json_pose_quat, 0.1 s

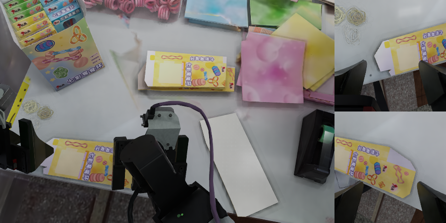R 277 76 80, 52 48 -71, 39 -87 -30, 87. L 252 311 86, 67 -24 -70, -8 -97 25, 87. Camera 157 -16 697, 37 11 -92, 28 -96 0
{"right": {"position": [0.277, 0.076, 0.080], "rotation": [0.212, -0.913, -0.140, -0.319], "gripper": 0.087}, "left": {"position": [0.252, 0.311, 0.086], "rotation": [0.132, 0.923, 0.010, 0.362], "gripper": 0.087}}

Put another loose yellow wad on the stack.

{"right": {"position": [0.274, 0.071, 0.066], "rotation": [0.199, -0.918, -0.131, -0.317]}, "left": {"position": [0.239, 0.304, 0.073], "rotation": [0.150, 0.928, 0.002, 0.342]}}
